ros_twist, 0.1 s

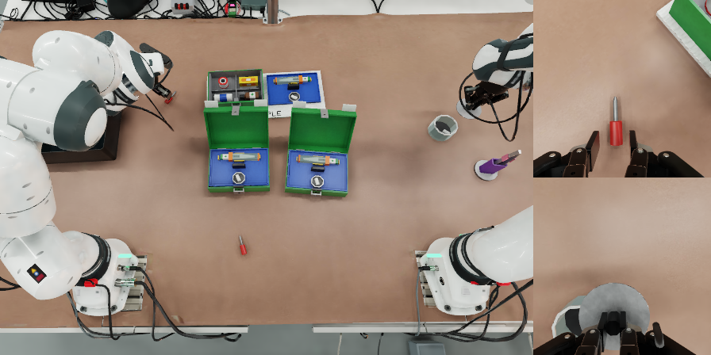R 492 -656 111, 0 -1 -100, -12 -99 1, 17. L 592 409 49, 21 -14 -97, -57 -82 0, 35. Camera -99 25 1034, 35 1 -94, 0 -100 -1

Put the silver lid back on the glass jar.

right_twist: {linear: {x: -0.038, y: 0.094, z: -0.051}, angular: {x: 0.00, y: 0.00, z: 0.00}}
right_gripper: {position: 0.000}
left_twist: {linear: {x: 0.000, y: 0.000, z: 0.000}, angular: {x: 0.00, y: 0.00, z: 0.00}}
left_gripper: {position: 0.036}
